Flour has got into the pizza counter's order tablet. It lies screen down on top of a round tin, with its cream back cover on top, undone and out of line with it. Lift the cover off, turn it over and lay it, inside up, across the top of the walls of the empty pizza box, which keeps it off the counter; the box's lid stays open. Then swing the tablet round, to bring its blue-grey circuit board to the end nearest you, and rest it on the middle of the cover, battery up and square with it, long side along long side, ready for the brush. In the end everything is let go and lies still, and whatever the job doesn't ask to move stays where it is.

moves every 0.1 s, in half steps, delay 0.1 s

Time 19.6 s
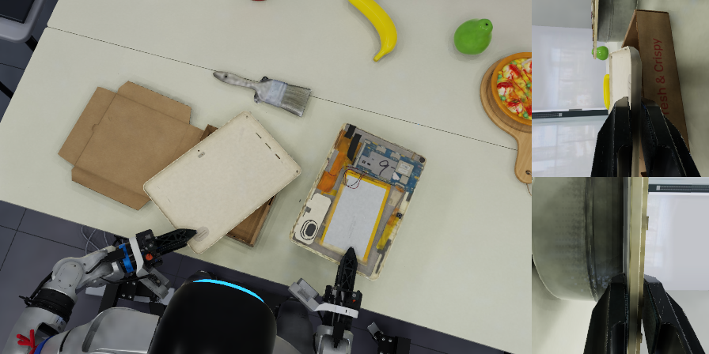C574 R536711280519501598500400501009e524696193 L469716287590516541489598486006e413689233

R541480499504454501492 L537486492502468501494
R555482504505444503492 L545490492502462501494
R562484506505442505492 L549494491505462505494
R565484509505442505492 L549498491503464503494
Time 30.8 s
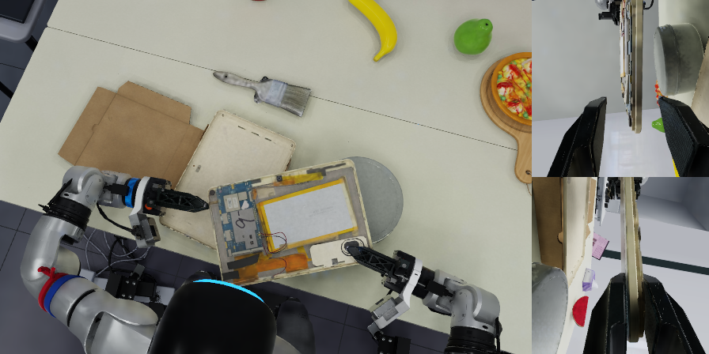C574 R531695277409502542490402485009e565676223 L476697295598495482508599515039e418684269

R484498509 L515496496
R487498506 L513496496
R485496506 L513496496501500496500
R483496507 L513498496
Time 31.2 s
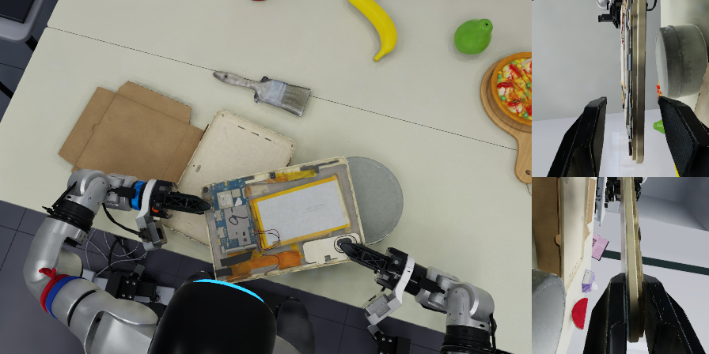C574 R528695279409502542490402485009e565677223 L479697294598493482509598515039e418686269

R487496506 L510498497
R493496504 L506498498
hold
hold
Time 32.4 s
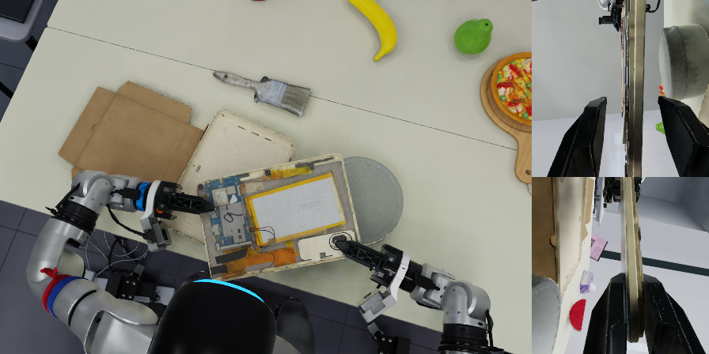C574 R527694280409502542491402484009e564678223 L480697293598492483511598515032e418686269

L500500500500500500475
L500500500498500501492
L500500500498500501491
L500500500498500501491
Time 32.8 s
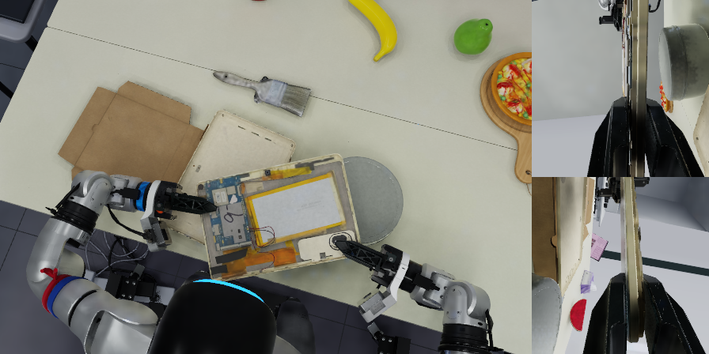C574 R527695280409502542490402484009e564678223 L480697294598492483511598516009e418686269

hold
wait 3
R500500500501500502528
R500500500501500502528
R500508500497500497520
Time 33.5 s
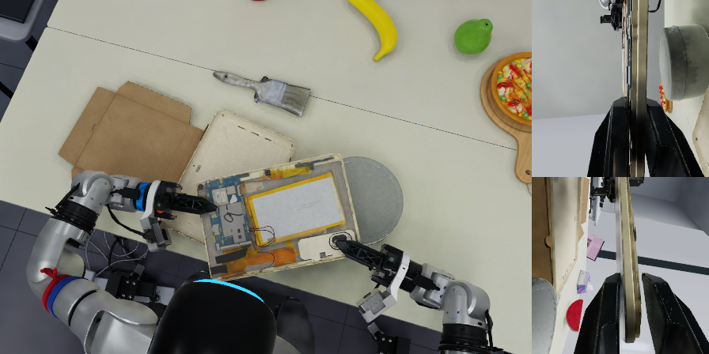C574 R527693280409499542494402483024e564678224 L480697294598493483510598514009e418686269

R502514499496500493500 L499496498
R502512499496500495500 L499494498
R501510498 L499494498
R502510499 L502494499
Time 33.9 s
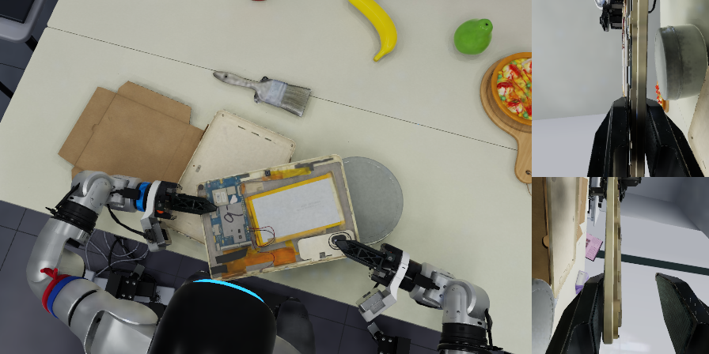C574 R527693280409499541493402483036e564678224 L480698294598494483508599515009e418686269

R502508499 L500494500
R502508499 L500494500
R512504492498506499500 L492494502
R524502489500512500500 L483496505501498498491
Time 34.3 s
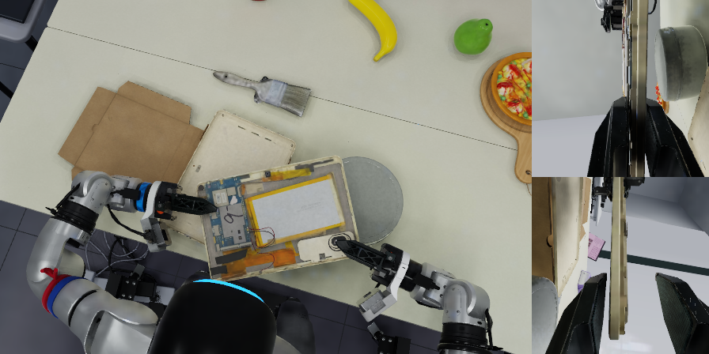C574 R527695279409501542492402485036e564678223 L480698293598493482510598514009e418686268

R552498492503524503500 L475502509500486500491
R575494502509534504500 L475506513499476504491
R584500518507546502500 L485502512497462505491
R582502534504552501500 L495492512499454502491
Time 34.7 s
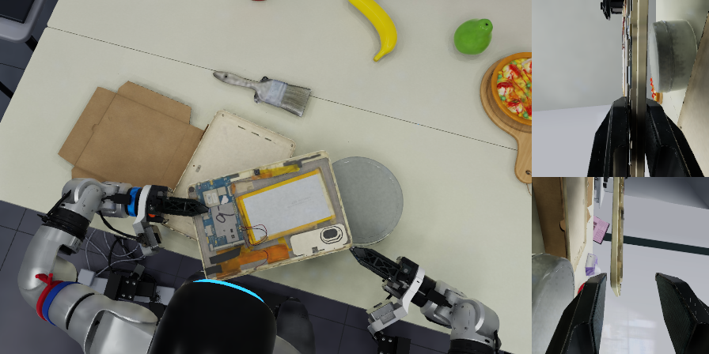C574 R537697278418500558491401488036e564676217 L476700294600497494504599513009e415685262

R561482533501556502500 L494490510497446503491
R544468525497558503500 L490484509497442503491
R534444503493552506500 L481484507495442504491
R537422490494546508500 L476488504494442502491
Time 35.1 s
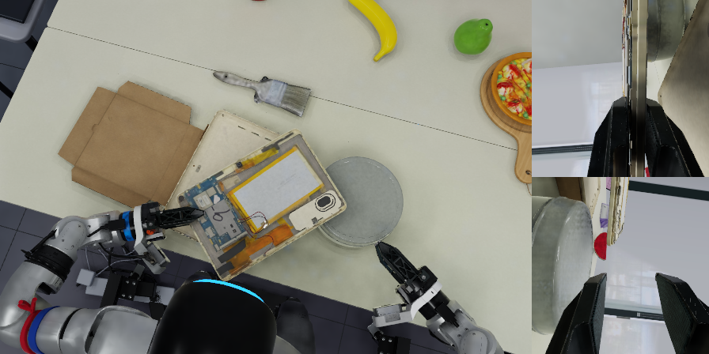C574 R546697279442505581490401499036e562672208 L473702293596503527495600505009e410683248

R548418478494536510500 L471492508494444500491
R558418476496528509500 L467500507490444501491
R550438480498516507500 L471512506488450503491
R541458484499510504500 L477518506486454502491
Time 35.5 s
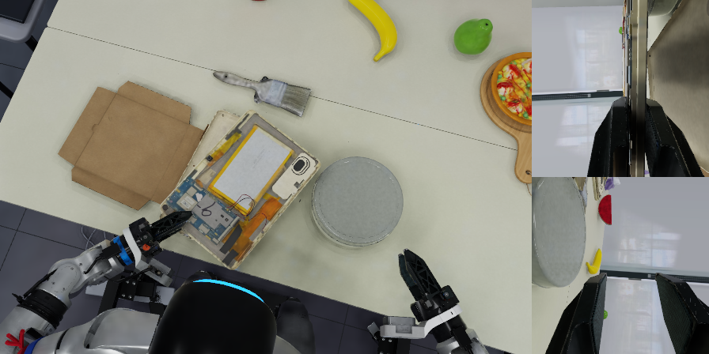C574 R555687274458510590495400509036e559663200 L467704294581507558494600496009e409682233

R523474494 L487516506490468501491
R512486497 L494516502490480501491
R506490500 L503512495494492502491
R506492500 L506508490
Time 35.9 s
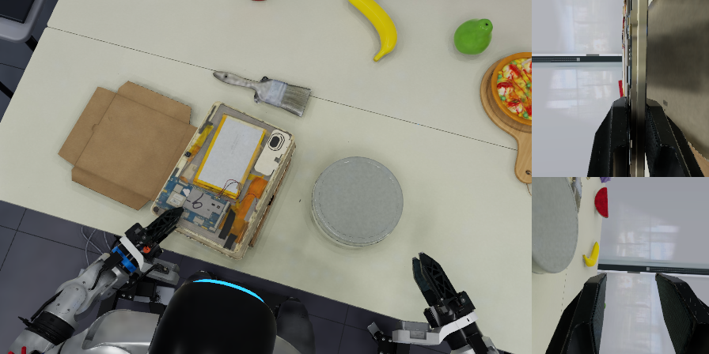C574 R557685273458509590496400508036e558662199 L464705296570510571496599490009e412683227

R506494500 L506506490
R506494500 L506506490
R504496499 L506504490
L506504492
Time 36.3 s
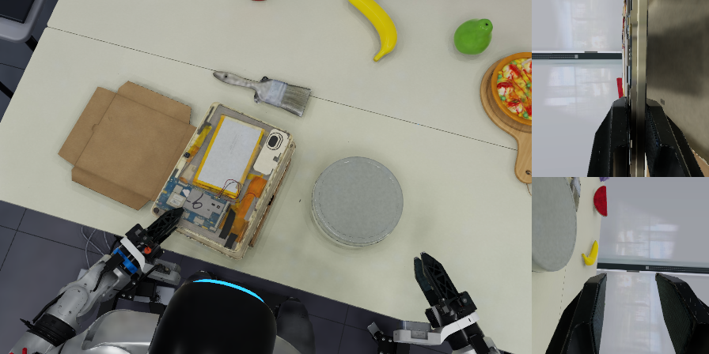C574 R557684273459509591496400508036e558662199 L464706296570510571496599490009e412684227

L506502492
L505500495
L503500497
hold
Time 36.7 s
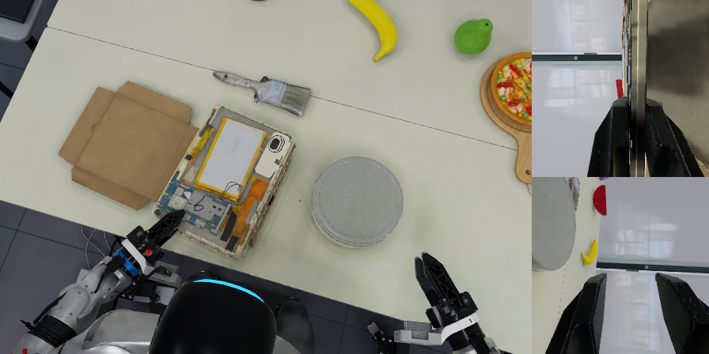C574 R557684273459508591496400508036e558662199 L465706295570510570495599490009e412684226

hold
hold
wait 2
L500506500
L500510500
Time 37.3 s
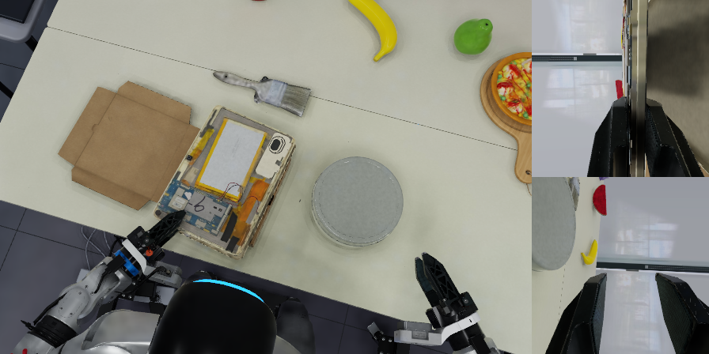C574 R557684273459508591496400508036e558662199 L465706295570511570495599490009e412684226

L499518502
L499518502498500501491
L499518502
L500518500
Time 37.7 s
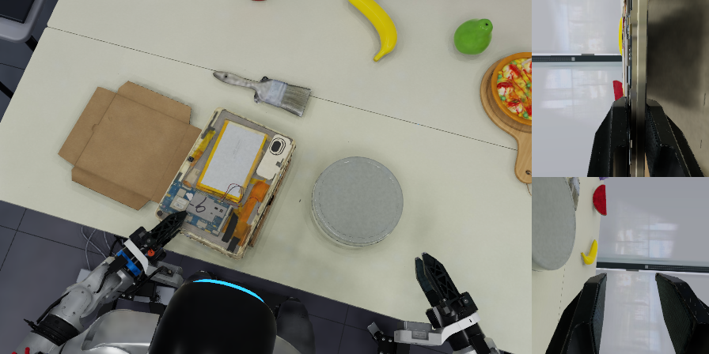C574 R557684273459508591496400508036e558662199 L465709295570511570495599489009e413685227

L499512502
L499512502
L501512502
L500510500
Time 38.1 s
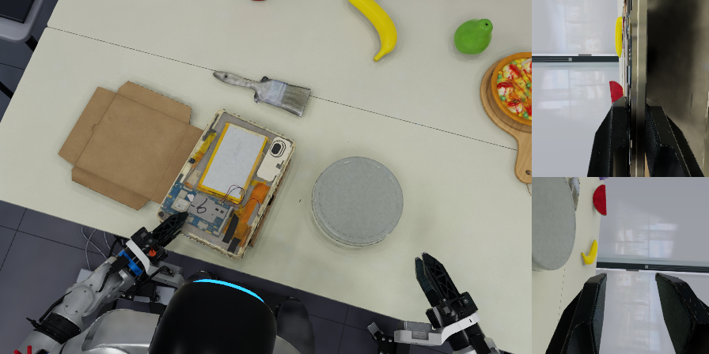C574 R557684273459508591496400508036e558662199 L465711295571512570495599489009e413686227

L500506500
hold
hold
hold
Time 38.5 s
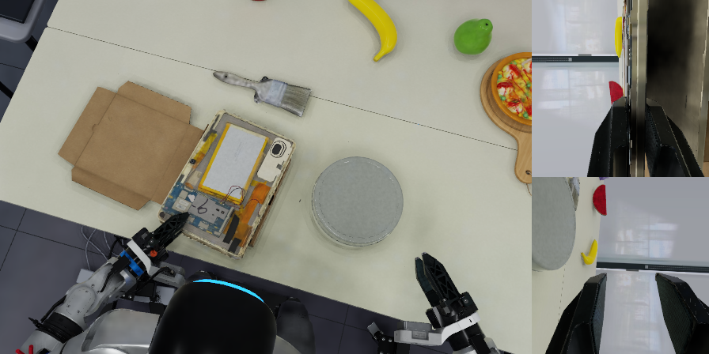C574 R557684273459508591496400508036e558662199 L465712295571511570495599489009e413687227

L499494502495500504531
L499486504488500508531
L500490506473500516524
L500500508462498521505
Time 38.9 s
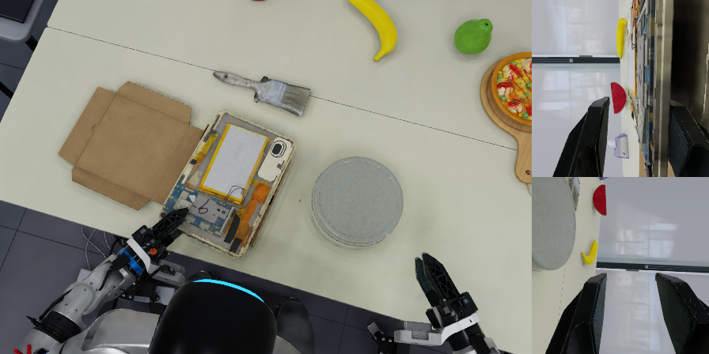C574 R557684273459508591496400508036e558662199 L466709296571516569493599485039e412685229

L498510507458498522500
L497516503456498520500
L491518490465498516500
L485516481475498513500
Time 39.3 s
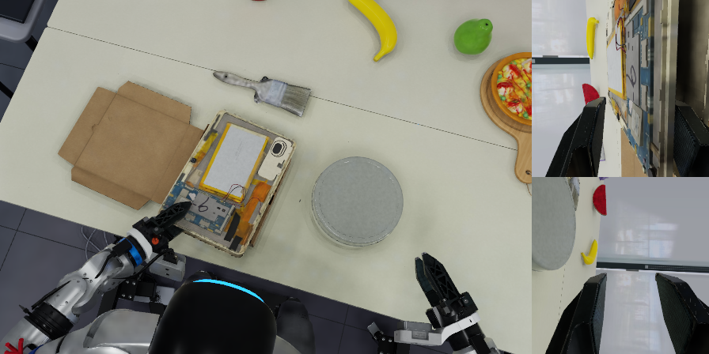C574 R557684273459508591496400508036e558662199 L467709297569535564484593466040e409681231

L480514472486498510500
L479510468494500508500
L477506469
L476502471501504504500
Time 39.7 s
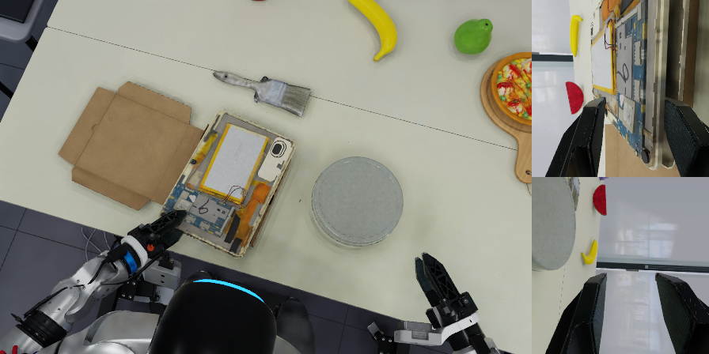C574 R557684273459508591496400508036e558662199 L464710292567542562482589459040e409677228

L454492490509508502500
L431486506515510502500
L434492510512510505500
L435492514509508504500
